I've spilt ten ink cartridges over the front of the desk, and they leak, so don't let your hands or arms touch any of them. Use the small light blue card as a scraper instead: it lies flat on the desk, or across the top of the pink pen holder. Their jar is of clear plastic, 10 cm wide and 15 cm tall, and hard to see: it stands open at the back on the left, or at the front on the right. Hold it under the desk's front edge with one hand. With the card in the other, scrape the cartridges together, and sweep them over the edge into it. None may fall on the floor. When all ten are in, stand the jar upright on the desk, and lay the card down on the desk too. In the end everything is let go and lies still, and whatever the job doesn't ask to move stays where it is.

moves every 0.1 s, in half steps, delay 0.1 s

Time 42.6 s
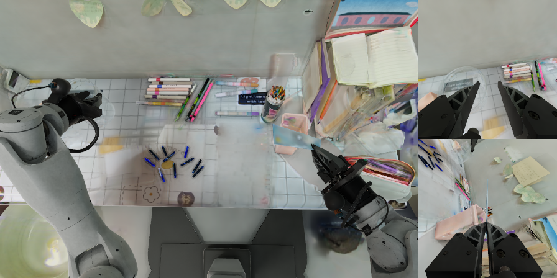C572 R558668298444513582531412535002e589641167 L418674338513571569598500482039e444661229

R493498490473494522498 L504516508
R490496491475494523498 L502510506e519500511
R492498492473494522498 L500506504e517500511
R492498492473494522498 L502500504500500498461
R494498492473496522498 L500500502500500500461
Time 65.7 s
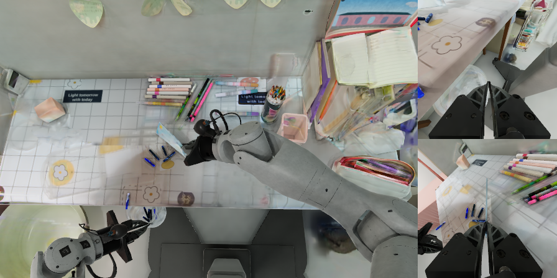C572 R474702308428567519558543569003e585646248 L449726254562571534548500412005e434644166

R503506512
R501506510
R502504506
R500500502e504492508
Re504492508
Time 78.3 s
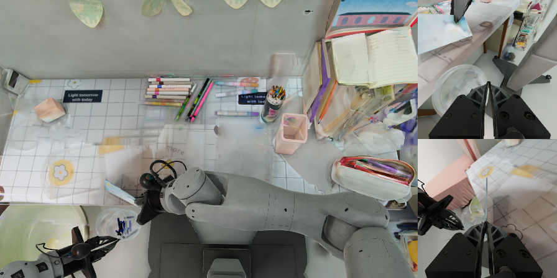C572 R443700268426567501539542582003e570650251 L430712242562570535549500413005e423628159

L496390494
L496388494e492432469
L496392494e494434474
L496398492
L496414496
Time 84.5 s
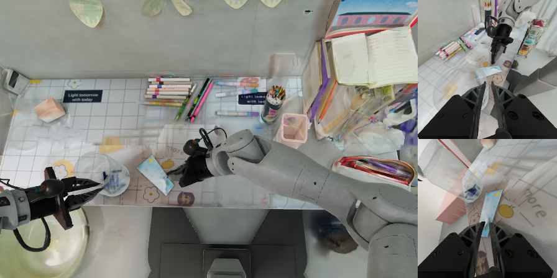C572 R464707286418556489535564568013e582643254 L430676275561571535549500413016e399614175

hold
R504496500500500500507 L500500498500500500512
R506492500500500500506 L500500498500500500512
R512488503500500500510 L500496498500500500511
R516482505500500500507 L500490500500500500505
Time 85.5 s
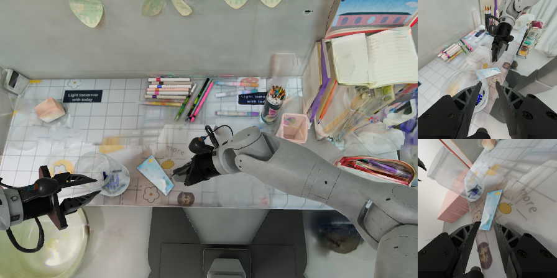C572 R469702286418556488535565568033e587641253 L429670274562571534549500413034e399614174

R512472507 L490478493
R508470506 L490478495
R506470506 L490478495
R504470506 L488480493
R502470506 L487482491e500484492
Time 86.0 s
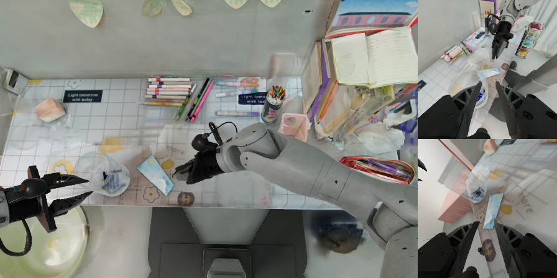C572 R471696286418557489535565568035e590639253 L427665273562571534549500413034e400613173

R502480506 L492490496e498484494
R502490506 L496500498
R502496504
R502496504
R502496504
R500496504
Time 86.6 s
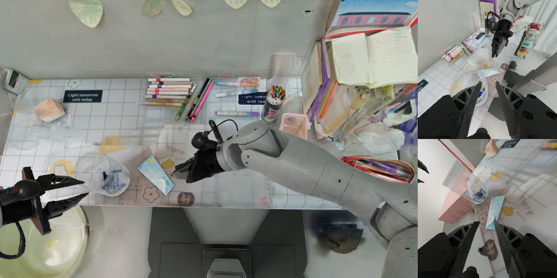C572 R471694287418556489535564568035e591639253 L426663272561571535549500413034e400611172

R500498502
hold
hold
hold
hold
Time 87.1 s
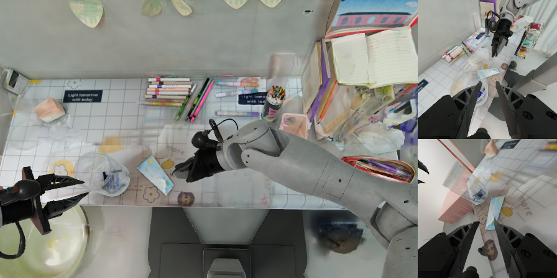C572 R471693287418557489535564568035e591639253 L426663272561571535549500413034e400611172

hold
hold
hold
hold
hold
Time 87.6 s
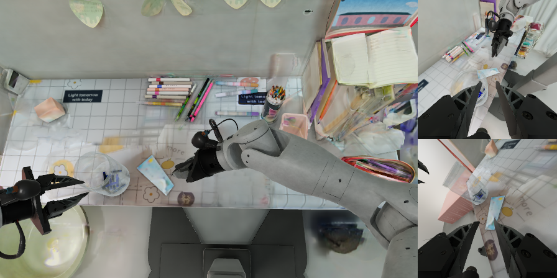C572 R471693287418557489535564568035e591639253 L426663272561571535549500413034e400611172

hold
hold
hold
hold
hold
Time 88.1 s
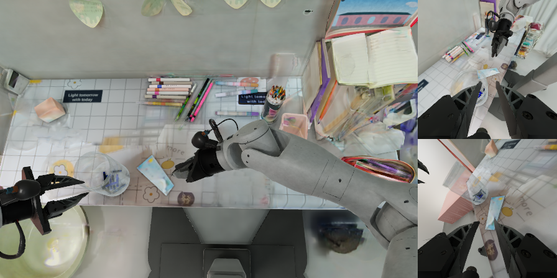C572 R471693287418557489535564568035e591639253 L426663272561571535549500413034e400611172

done
